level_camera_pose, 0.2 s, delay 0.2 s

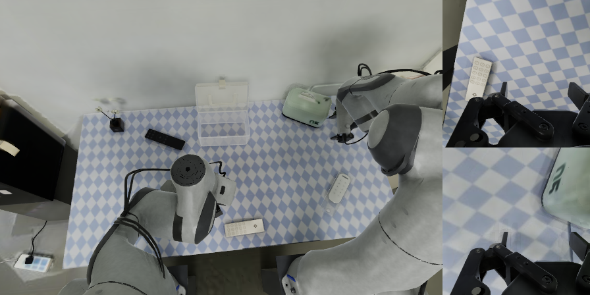R 459 929 510, -26 95 17, 4 -17 99, 88. L -38 810 196, 8 99 9, -47 -4 88, 88. Camera 950, 0 91 41, 100 0 0
R615732378474595517504483599088 L491703299508599509453496588088

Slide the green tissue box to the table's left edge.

R616732381474596513506488599082 L478694305510599510444497583088
